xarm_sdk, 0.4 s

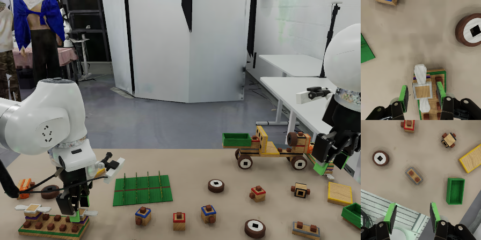R 397 -359 210, 19 9 -98, 42 -91 0, 53. L 446 228 48, 0 0 -100, -99 12 0, 48. Camera -138 -20 528, 93 -1 -36, -1 -100 0
right.set_servo_cartesian([396.7, -358.5, 209.5, -180.0, -11.9, 24.8])
right.set_gripper_position(550)
left.set_servo_cartesian([446.2, 228.3, 48.3, -179.7, 0.0, -97.0])
left.set_gripper_position(500)

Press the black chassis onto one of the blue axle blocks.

right.set_servo_cartesian([396.7, -358.6, 209.4, -180.0, -11.9, 24.8])
right.set_gripper_position(552)
left.set_servo_cartesian([412.7, 163.6, 73.8, -180.0, 0.1, -98.4])
left.set_gripper_position(551)
